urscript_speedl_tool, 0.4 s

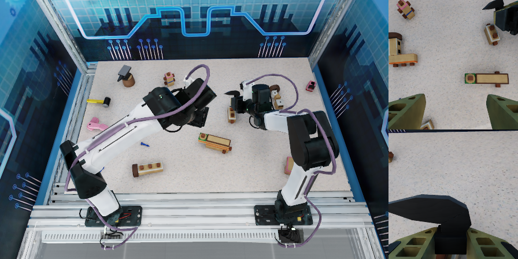R 167 850 630, -38 54 75, 93 20 32, 24. L -22 653 438, 12 80 59, 96 6 -28, 58. Camera 933, -2 87 49, 100 2 0

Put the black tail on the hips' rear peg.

speedl(in_tool([0.025, -0.051, -0.004, 0.32, 0.34, -0.51]), a=5) # right
rq_move(222) # right
speedl(in_tool([0.000, -0.001, 0.002, 0.00, 0.00, 0.00]), a=5) # left
rq_move(97) # left
